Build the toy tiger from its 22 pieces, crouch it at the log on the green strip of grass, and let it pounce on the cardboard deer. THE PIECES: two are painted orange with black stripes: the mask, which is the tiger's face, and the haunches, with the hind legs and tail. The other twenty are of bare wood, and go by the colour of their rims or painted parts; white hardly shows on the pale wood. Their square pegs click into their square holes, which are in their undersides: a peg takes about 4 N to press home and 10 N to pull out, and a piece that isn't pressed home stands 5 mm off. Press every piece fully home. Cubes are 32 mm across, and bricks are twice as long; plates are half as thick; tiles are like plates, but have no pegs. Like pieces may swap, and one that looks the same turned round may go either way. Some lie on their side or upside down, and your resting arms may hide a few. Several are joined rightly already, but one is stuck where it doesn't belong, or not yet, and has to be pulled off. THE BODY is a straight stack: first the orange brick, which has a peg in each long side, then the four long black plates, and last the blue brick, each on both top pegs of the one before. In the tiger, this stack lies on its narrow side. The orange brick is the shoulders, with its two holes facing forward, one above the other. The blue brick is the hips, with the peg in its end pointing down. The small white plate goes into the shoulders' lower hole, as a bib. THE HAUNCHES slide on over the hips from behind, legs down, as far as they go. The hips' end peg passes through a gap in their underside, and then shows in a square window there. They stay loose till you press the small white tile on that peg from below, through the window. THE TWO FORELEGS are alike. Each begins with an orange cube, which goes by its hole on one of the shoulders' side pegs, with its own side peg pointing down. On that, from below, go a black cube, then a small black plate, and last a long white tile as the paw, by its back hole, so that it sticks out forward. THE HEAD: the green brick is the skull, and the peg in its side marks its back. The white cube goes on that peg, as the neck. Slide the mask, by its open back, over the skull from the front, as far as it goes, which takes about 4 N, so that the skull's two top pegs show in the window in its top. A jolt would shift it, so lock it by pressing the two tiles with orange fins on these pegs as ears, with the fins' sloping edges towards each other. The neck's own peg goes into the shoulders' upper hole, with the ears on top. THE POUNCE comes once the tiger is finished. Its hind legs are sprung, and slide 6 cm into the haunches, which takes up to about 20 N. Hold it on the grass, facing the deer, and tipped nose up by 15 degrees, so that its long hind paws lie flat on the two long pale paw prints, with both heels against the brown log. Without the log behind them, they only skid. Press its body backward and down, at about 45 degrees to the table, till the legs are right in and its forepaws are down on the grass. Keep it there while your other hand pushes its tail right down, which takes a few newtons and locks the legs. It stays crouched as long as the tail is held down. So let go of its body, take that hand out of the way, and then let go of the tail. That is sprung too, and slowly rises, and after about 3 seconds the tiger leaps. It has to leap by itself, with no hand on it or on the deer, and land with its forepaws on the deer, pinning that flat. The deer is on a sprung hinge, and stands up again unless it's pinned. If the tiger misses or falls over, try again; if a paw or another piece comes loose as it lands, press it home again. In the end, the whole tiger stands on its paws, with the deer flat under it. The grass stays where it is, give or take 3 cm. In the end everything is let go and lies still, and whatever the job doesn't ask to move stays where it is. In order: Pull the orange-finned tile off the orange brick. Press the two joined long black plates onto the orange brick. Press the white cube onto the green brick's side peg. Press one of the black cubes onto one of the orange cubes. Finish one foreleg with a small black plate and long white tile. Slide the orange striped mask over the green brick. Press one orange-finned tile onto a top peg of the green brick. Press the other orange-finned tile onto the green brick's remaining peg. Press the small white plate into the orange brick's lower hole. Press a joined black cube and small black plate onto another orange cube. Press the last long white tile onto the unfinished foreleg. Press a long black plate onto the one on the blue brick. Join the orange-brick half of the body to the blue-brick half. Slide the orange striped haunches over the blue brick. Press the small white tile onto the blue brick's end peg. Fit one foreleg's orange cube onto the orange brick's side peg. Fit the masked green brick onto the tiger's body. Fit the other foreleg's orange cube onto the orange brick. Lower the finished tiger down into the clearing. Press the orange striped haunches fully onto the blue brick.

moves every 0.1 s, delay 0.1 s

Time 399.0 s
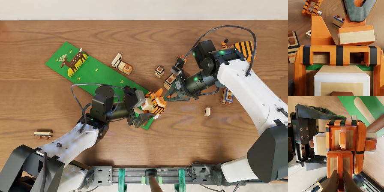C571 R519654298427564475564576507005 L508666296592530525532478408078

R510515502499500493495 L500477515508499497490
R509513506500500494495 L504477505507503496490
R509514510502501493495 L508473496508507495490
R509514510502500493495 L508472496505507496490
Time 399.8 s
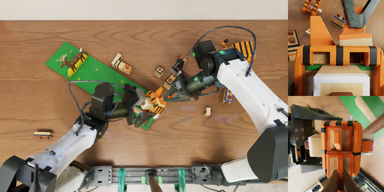C571 R519654298427563474564577506005 L508664295591534525534475410078

R508511508502500494495 L507475503499500501490
R502504504502499497495 L506484508500498502490
R497496501502499501495 L506492513500496502490
R495493500502498502495 L507492513501497501490
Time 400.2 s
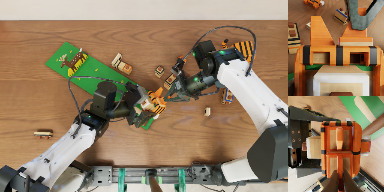C571 R519654298427563474564577506005 L508663295588541525538471412078

R494491500502498503495 L507494511
R497501497499498499495 L508478516505499498490
R499511494497498496495 L510462521510499495490
R497513491496497497495 L511454522512499493490
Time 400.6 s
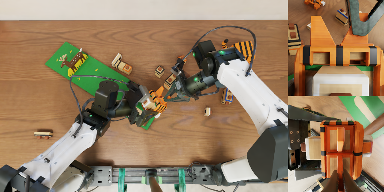C571 R518654298427563474564577506005 L509661296587541525539471412078

R497515488494496496495 L512450522513500492490
R497515487494496496495 L512450521514500492490
R497515488494496496495 L512450521513500492490
R500511494497498496495 L509465518510500495490
R502507500499499497495 L505479514506499497490
R505504504501500497495 L502490510503499500490
R507500509503501498495 L499501507500498502490
R507499510504502498495 L498504506499498502490
R506498510504501498495 L497507504498498503490
R507499508503501498495 L497507504498498503490
R507499509503501498495 L497507504498498502490
R506499509504501498495 L497507504498498502490
R506498509504501498495 L497507504498498503490
R507499508503501498495 L497507504498498503490
R507499508503501498495 L497507504498498502490
R506499509503501498495 L497507504498498502490
R506499509504501498495 L497507504498498503490
R507498509504501498495 L497507504498498503490
R507498508503501498495 L497507504498498502490
R507499508503501498495 L497507504498498502490
R506499509504501498495 L497507504498498503490
R506498509504501498495 L497507504498498503490
R507499508503501498495 L497507504498498502490
R507499508503501498495 L497507505498498502490
R506499509503501498495 L497507504498498503490
R506499509504501498495 L497507504498498503490
R507498509504501498495 L497507504498498502490
R507498509503501498495 L497507504498498502490
R507498508503501498495 L497507504498498503490
R506499509504501498495 L497507504498498503490
R506499510504501498495 L497507505498498502490
R507499509503501498495 L497507504498498502490
R507499508503501498495 L497507504498498503490
R506498509504501498495 L497507504498498503490
R506499509504501498495 L497507504498498503515
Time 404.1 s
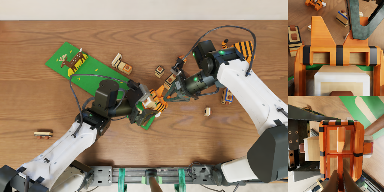C571 R518654298427563474564577507005 L509662296587542526539471413078

R507499509503501498495 L497507504498498502515
R507498508503501498495 L497506505498498502513
R505497508503501499495 L497506505499498502500
R504496509503501500495 L497506505499498502500
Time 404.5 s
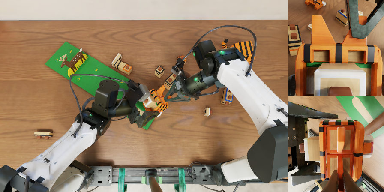C571 R519654298428565475565575507005 L509662296587542525540471413091

R503496508503501500495 L497506504499498502500
R503495508503501500495 L498506504499498502500
R503495508503501500495 L497506504499498502500
R503495508503501501495 L488502502499498502500
R503495508503501501495 L480497500499498502500
R498499510507497498495 L467491499498495505500
